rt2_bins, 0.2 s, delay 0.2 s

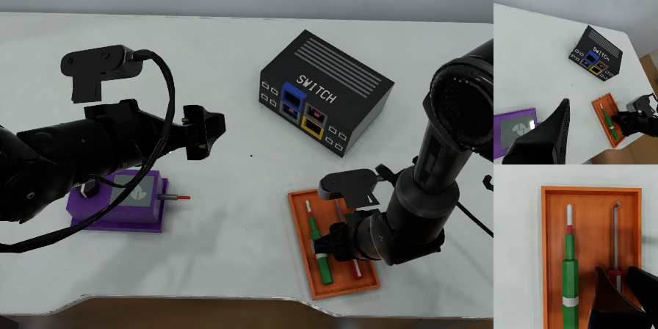R 244 -168 17, 32 5 -95, 16 -99 1, 30. L 301 74 253, 60 -50 -62, -25 -86 45, 100. Camera 1 0 707, 48 -1 -88, 0 -100 1

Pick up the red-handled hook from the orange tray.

0 128 129 129 129 127 129 255 128 128 128 128 128 128 0
